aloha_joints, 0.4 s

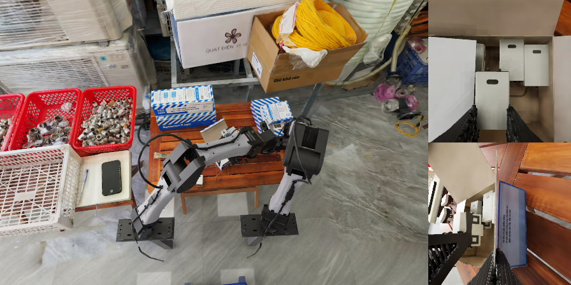R joints -20 110 58 -50 -61 -40, 311 -185 65, 21 85 -48, 34 -52 -78, 1. L joints -61 129 107 -68 -29 -94, 283 -108 66, 41 25 -87, 53 -85 1, 22. Camera -166 -27 983, 48 -1 -88, -3 -100 -1
[-1.072, 2.260, 1.859, -1.190, -0.506, -1.642, 0.24, -0.354, 1.916, 1.012, -0.869, -1.069, -0.704, 0.01]

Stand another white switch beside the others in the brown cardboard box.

[-1.068, 2.174, 1.835, -1.252, -0.481, -1.637, 0.16, -0.354, 1.916, 1.012, -0.869, -1.069, -0.704, 0.00]
